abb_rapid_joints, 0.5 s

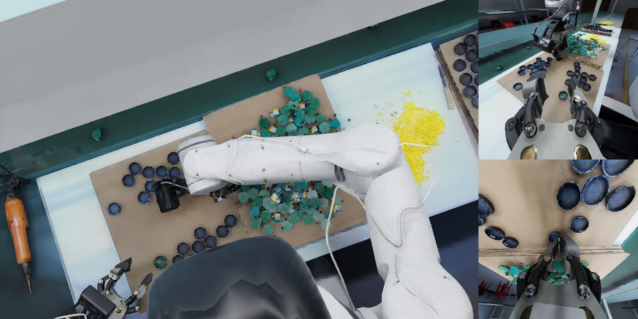R joints -21 -74 -8 -80 -33 -16 72, 351 -28 -1, 0 0 -100, 100 -1 0, 2. L joints 124 -63 -89 -95 104 -38 49, 209 179 82, 57 -82 -9, -82 -57 0, 42. Camera 183 -38 1296, 14 -5 -99, -33 -94 0
T_ROB_R: MoveAbsJ [-21.3,-74.3,-7.8,-79.9,-33.3,-16.5,72.5], vmax, fine, tool0;
T_ROB_R: g_MoveTo 1.7;
T_ROB_L: MoveAbsJ [123.8,-63.1,-88.8,-94.6,104.1,-37.6,48.9], vmax, fine, tool0;
T_ROB_L: g_MoveTo 42.0;

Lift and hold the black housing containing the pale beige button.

T_ROB_R: MoveAbsJ [-20.9,-74.3,-8.2,-79.9,-33.2,-16.5,72.3], vmax, fine, tool0;
T_ROB_R: g_MoveTo 16.7;
T_ROB_L: g_MoveTo 41.6;
